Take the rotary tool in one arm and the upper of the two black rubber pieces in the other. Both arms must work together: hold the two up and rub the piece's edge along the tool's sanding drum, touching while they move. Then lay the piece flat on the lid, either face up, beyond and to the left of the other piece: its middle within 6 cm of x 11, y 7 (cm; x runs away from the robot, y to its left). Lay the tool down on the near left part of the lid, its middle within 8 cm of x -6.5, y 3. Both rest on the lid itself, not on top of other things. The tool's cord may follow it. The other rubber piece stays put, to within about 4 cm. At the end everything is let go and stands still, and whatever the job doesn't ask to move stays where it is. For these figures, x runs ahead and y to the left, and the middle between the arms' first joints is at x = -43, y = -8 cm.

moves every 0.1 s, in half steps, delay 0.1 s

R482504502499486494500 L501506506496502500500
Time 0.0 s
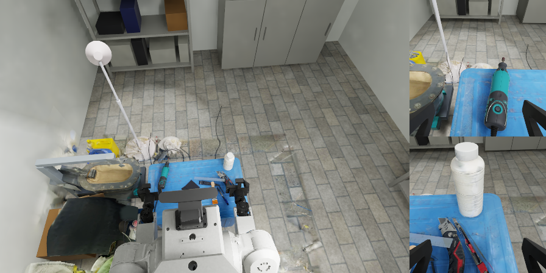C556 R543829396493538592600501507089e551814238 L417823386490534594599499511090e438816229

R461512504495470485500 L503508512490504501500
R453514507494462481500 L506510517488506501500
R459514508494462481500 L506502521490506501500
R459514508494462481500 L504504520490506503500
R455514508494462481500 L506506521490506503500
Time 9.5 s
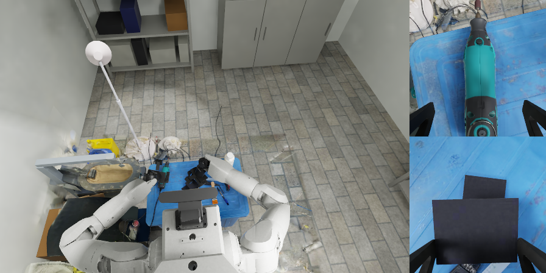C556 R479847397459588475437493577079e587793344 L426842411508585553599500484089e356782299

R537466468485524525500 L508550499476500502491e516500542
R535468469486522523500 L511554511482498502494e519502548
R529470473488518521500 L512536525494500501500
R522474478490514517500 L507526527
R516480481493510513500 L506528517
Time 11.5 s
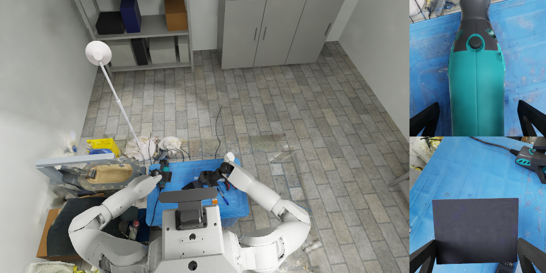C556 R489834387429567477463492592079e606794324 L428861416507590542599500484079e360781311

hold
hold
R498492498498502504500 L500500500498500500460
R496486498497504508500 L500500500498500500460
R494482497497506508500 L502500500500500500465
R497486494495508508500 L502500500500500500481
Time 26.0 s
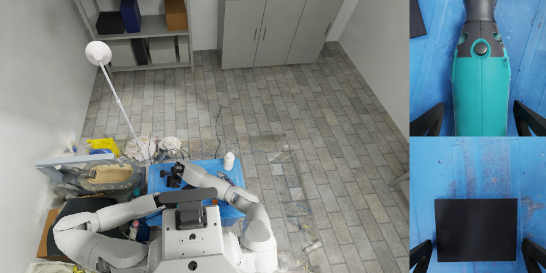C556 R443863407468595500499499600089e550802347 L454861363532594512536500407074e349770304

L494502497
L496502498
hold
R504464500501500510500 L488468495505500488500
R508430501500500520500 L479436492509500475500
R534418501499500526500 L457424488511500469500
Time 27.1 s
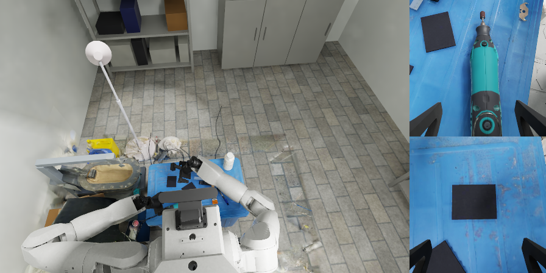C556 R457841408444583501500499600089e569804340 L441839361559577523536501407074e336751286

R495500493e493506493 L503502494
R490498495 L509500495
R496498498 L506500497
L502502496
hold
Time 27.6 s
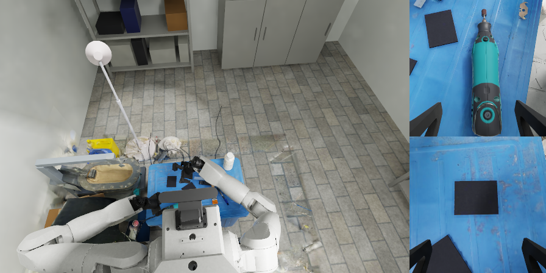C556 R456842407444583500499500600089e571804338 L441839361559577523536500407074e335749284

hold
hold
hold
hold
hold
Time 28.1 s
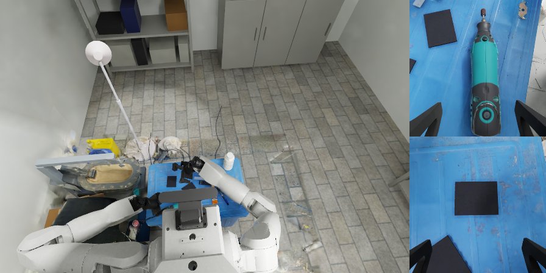C556 R456842407444583500499499600089e571804338 L441839360559577523536500407074e335749284

hold
hold
hold
hold
hold
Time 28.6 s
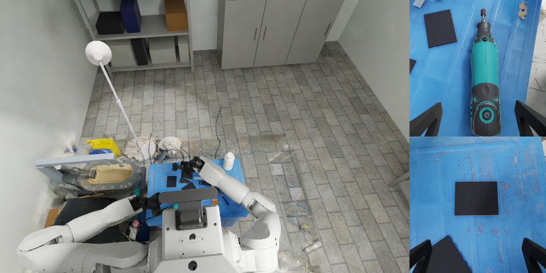C556 R456842407444583500499499600089e571804338 L441839360559577523536500407074e335749284

hold
hold
hold
hold
hold
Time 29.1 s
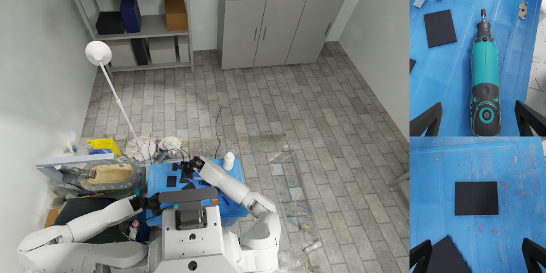C556 R456842407444583500499499600089e571804338 L441839360559577523536500407074e335749284

done
